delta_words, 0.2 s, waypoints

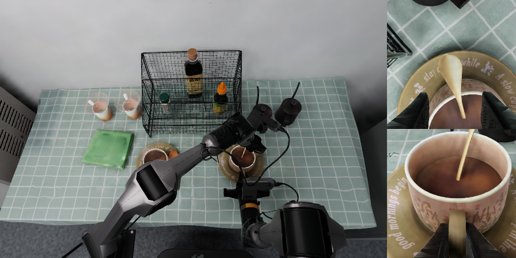R 134 821 209, 1 49 87, 100 -1 -1, 11. L 147 756 315, 24 94 23, 76 -4 -65, 36. Camera 873, -4 90 43, 100 5 0

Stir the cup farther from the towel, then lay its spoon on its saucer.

R right 0 close 11 L right 11 up 9 away 7 ccw 3 tipright 4 close 1
